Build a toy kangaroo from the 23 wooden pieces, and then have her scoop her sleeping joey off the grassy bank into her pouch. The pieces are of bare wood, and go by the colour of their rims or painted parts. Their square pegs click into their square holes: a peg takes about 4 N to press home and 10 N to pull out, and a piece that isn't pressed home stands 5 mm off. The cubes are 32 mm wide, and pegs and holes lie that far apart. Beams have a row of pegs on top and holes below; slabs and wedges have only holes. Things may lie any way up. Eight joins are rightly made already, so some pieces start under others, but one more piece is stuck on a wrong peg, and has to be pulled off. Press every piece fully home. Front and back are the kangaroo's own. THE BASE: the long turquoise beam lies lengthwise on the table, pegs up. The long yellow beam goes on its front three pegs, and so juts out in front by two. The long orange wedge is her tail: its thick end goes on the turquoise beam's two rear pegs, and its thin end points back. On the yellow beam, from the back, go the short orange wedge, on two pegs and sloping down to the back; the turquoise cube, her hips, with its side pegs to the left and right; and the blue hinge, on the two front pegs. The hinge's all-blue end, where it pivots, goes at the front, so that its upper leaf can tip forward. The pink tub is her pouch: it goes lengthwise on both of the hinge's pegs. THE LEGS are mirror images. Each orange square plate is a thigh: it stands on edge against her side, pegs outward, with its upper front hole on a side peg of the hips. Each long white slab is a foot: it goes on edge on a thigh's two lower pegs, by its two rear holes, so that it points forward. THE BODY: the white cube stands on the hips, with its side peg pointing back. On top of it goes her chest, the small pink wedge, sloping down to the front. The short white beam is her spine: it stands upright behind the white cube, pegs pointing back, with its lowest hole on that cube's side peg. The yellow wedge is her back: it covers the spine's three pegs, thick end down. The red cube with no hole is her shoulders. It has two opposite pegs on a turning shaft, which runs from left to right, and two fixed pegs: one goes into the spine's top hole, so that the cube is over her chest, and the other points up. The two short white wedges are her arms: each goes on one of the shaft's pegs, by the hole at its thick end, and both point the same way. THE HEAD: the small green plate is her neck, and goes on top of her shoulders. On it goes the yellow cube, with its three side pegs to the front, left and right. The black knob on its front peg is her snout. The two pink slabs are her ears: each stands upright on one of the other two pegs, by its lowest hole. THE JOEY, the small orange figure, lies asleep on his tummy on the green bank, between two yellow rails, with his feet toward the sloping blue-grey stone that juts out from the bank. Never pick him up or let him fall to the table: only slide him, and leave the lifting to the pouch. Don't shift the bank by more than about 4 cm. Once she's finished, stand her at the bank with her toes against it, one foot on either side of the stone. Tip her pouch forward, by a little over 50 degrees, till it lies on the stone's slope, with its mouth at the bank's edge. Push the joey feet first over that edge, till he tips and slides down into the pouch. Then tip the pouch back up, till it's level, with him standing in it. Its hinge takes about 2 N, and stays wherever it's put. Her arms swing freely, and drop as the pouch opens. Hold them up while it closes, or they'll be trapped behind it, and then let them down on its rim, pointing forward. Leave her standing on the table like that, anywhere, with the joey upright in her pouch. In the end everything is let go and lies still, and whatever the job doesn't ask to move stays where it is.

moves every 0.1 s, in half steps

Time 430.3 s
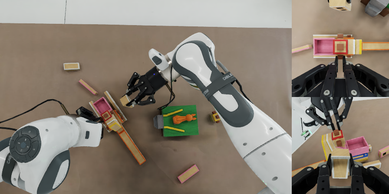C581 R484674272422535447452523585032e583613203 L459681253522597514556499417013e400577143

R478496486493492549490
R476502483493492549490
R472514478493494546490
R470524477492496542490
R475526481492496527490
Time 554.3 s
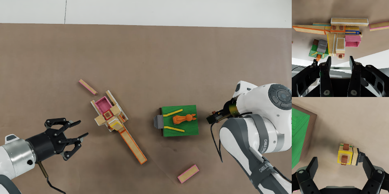C581 R580699261492600494590510543084e597578159 L450663248561569538445504583048e393580115

R536500489511516488500
R533498492509514489500
R530498491508512490500
R529496492509510492500
R528492495509510492500
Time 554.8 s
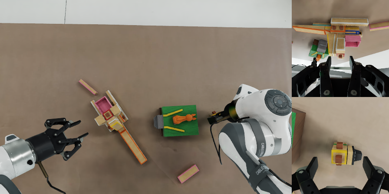C581 R583702260496600497592505538084e598578159 L450663248561569538445504583048e393580115

R525494495509510492500
R524494496507508493500
R521494495507508493500
R519490496507506495500
R518488497507504495500
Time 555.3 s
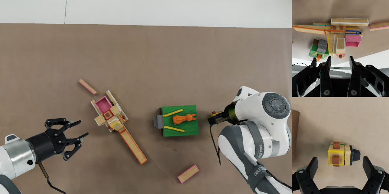C581 R585704259498600498593503536084e598578159 L450663248562569538445504583048e393580115

R516484499505504497500
R516482499505504497500
R516482499505504497500
R516482499505504497500
R513484498505504497500
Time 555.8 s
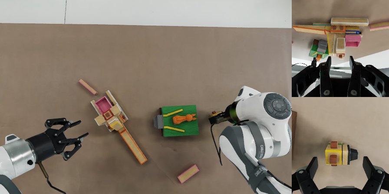C581 R586703260499600499594502535084e598578158 L450663248562569538445504583048e393580115

R508486497
R502492496
R499496496
hold
hold
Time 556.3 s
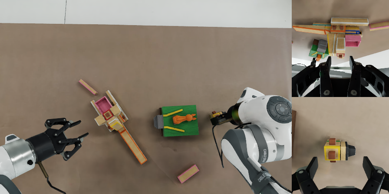C581 R587702259500600500594500534084e598577156 L450663248562569538445504583048e393580115

R499504503
R498502504
R498502504
R498502504
R498502504
R499502503
R501502504
R501502504
R501502504
R501502504
R499502503
R499502503
R499502503
R499508503
R499516503
R499528503
R499538503
R501542502
R500534500
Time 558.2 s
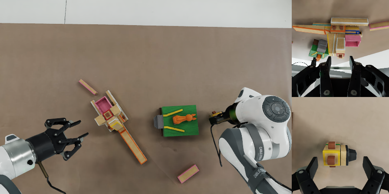C581 R587706260500600500594500534084e598578158 L450663248561569538445504583048e393580115

R501530497
R499524496
R499522496
R500524493
R500522493
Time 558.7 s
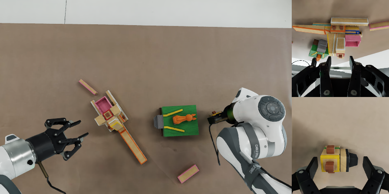C581 R587709260500600500594500534084e597579161 L450663248561569538445504583048e393580115

R500520493
R498518494
R499514496
R499512496
R501508494
